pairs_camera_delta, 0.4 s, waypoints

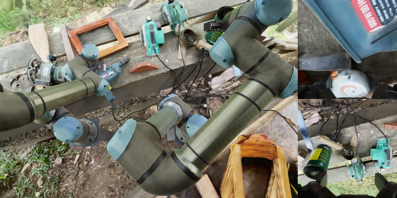R 283 -288 682, -2 -25 97, -100 3 -1, 88. L -379 -142 1052, -35 26 90, 4 96 -27, 70. Camera 1007, 1 -26 -96

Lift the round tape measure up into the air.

L: position x=+22 y=-15 z=-40 rotation rx=+0.1 ry=+0.0 rz=+0.0 grip=-40
